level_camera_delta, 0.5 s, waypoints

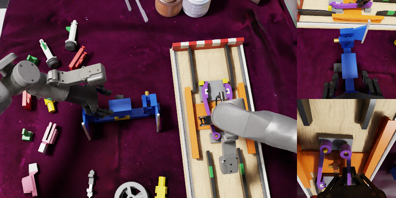R 175 1063 293, -5 97 25, -98 0 -20, 8. L -110 1005 325, 71 71 1, 13 -12 -99, 52. Camera 1113, 0 95 32, 100 0 0

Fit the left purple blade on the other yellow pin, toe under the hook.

R500509499500498500492 L500500500500500500501
